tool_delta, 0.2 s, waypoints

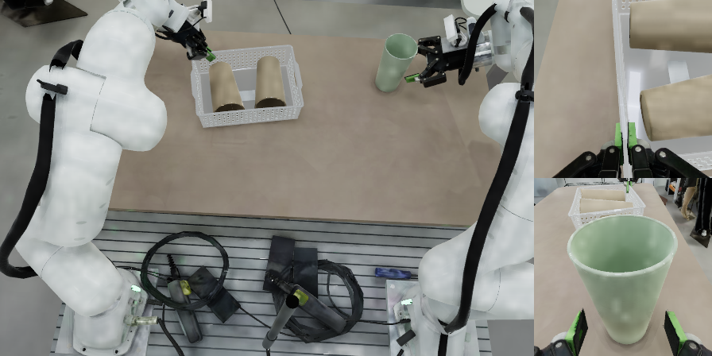R 402 1047 840, -91 42 4, 5 1 100, 83. L -140 1060 881, 58 82 -1, 9 -7 -99, 8. Camera 1123, 2 90 43, 100 -2 0

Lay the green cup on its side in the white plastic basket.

R501501526499500500500 L500500500500500500492
